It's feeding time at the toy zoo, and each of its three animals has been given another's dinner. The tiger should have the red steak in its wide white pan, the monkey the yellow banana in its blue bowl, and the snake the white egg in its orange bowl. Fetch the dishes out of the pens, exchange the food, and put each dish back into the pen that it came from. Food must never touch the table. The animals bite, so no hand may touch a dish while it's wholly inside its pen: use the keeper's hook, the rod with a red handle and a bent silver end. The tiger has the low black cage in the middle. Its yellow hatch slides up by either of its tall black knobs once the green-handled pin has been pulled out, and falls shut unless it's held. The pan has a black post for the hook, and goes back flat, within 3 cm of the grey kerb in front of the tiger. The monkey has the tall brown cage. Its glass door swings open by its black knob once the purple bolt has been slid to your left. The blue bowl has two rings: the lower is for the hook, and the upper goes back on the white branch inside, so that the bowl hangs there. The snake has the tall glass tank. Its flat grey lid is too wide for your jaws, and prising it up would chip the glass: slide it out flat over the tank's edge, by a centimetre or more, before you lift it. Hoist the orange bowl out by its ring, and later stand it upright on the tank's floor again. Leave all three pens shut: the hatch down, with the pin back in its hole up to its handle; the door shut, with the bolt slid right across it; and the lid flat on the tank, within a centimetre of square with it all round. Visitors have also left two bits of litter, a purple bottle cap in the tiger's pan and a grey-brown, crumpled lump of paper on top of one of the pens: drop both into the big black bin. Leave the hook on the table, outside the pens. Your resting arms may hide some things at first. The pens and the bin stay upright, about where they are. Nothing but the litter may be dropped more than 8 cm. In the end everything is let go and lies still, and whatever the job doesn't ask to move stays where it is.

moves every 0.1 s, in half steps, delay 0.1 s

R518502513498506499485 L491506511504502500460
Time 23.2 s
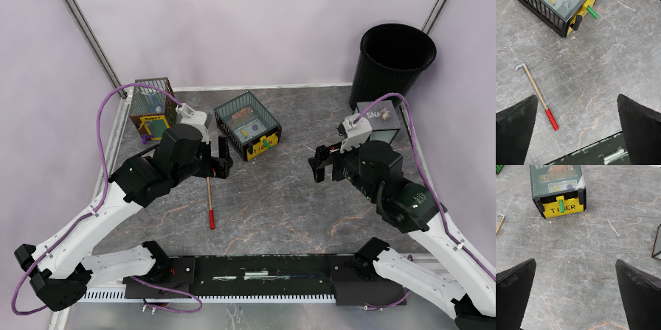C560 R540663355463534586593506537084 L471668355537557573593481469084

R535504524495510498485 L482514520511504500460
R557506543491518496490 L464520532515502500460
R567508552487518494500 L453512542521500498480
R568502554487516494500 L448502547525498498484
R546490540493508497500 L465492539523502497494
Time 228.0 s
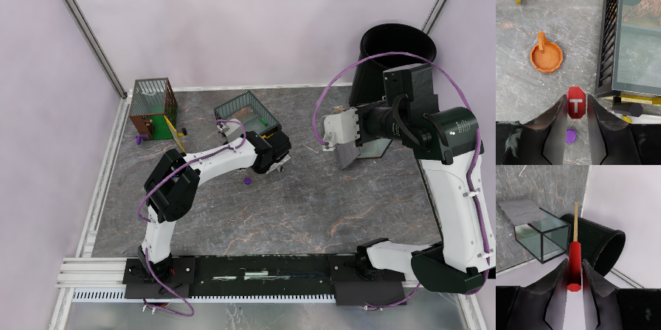C560 R556639364468568565485428568014 L481708387450552569578491562019

L588488495478528499490
L565494492482522501490
L565504492482522501490
L569512492482524501490
L590514501482528496490
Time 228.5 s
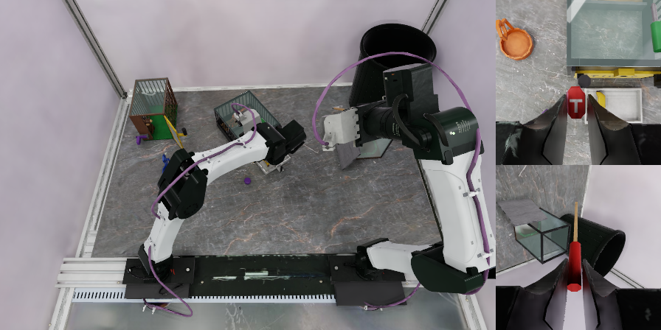C560 R556639364468568565485428568013 L493706388460559570584493554019

L601518504483528494490
L603520505485530493490
L603522505485528493490
L570520496488522497490
L563522511494518493490
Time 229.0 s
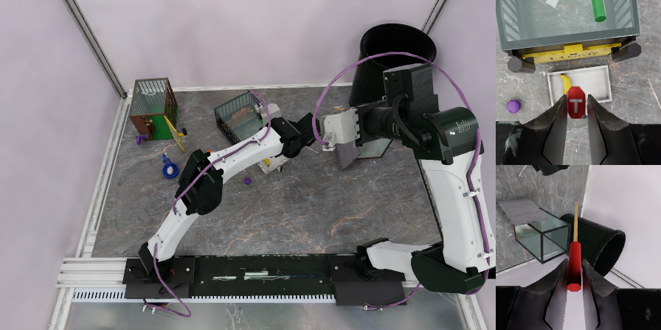C560 R556639364468568565485428568014 L512709393474566570591491541019

L556526523498514490490
L556520532501512487490
L542532530502508490490
L514540522500506496490
L498538519498502499490
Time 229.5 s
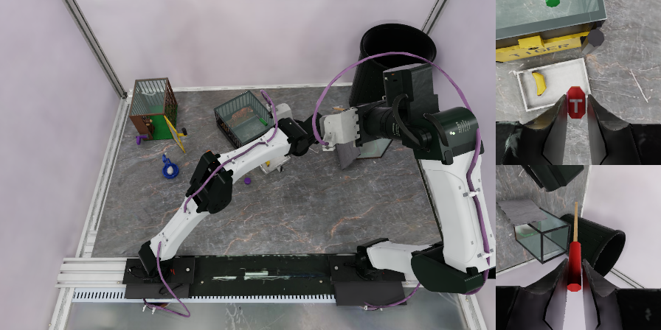C560 R556639364468568565485428568014 L519714396481568571593490535019

L490542517
L489538515
L491540509497500503490
L493538506
L496530505
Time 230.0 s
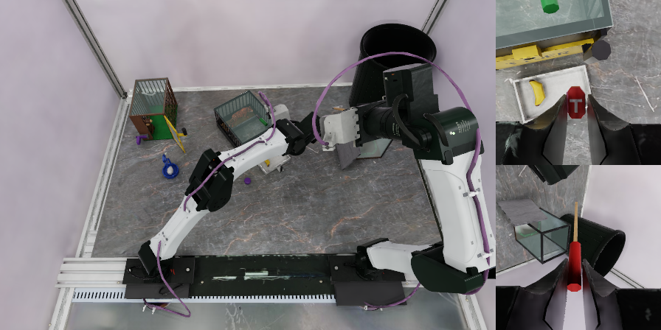C560 R556639364468568565485428568014 L517718398480569570593491536019

L495530506
L490534507498500504490
L490534507
L491530505
L492528503
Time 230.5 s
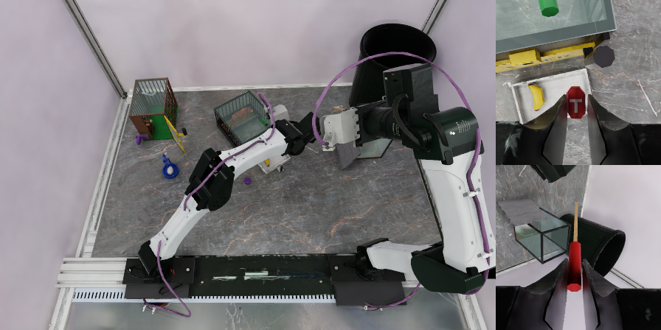C560 R556639364468568565485428568014 L516720400479568570593491536019

L494526499
L496524500
L494524499
L494522499
L494520499
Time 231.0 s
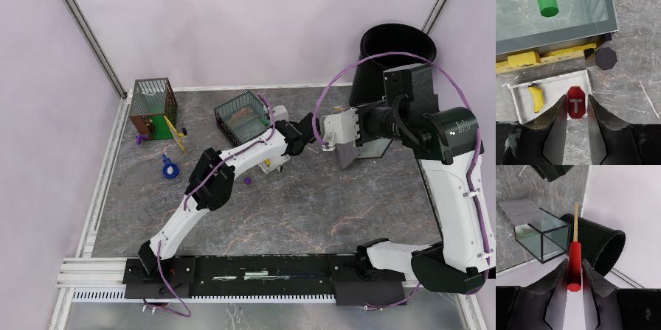C560 R556639364468568565485428568014 L516722400479569570593492536019

L497512501
hold
hold
hold
hold
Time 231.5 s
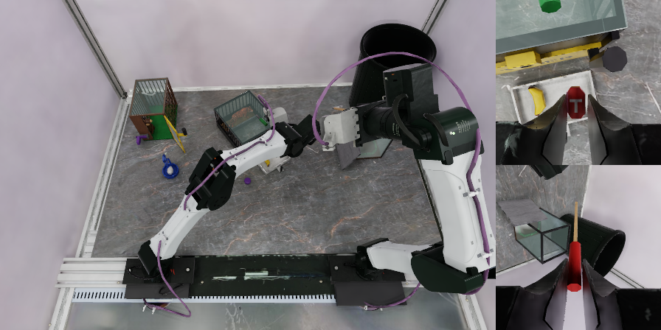C560 R556639364468568565485428568014 L516723400479569570593492536019

hold
L501508498
L503516497498504504490
L502532496495506506490
L502544495494506508490
L499550493492504507490
L497550492492504507490
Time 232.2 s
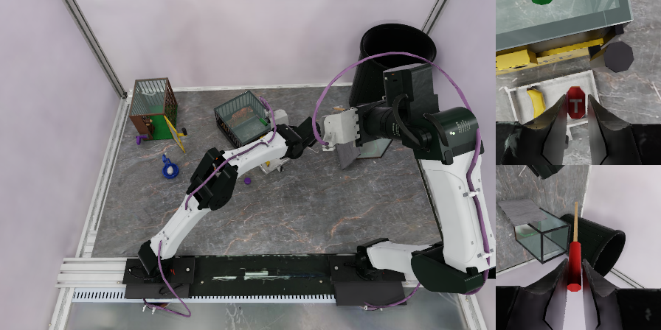C560 R556639364468568565485428568014 L515727400478569569594495535019

L499540493495502506490
L500528496496502505490
L502514496497502501514
L503504497500500500510
L504496500501500498509
